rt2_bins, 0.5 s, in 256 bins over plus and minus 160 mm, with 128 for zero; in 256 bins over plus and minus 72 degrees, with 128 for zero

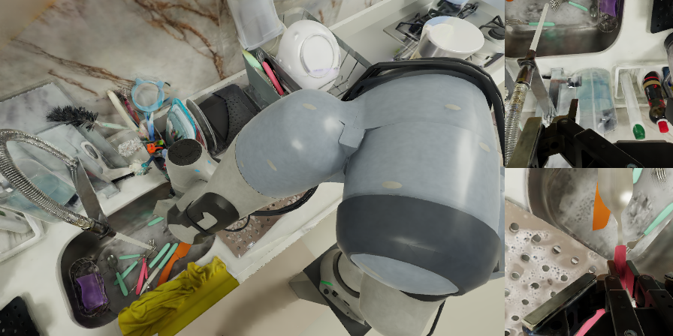R 437 -26 258, 8 15 -98, 75 64 16, 14. L 346 352 594, 48 2 -88, 2 100 3, 88. Camera 131 -47 1014, 36 -26 -90, -58 -81 0

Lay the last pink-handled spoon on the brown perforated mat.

0 118 28 127 128 145 75 254 128 128 128 128 128 128 1
